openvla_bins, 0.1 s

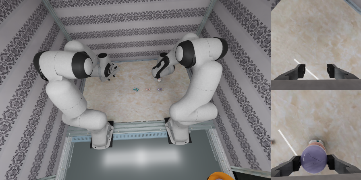R 236 -139 1119, 4 49 87, 50 -76 41, 51. L -228 -117 1065, 5 49 87, 73 -61 31, 47. Camera 981, -5 -49 -87

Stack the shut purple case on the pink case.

128 128 128 128 128 128 158 128 128 128 128 128 128 158
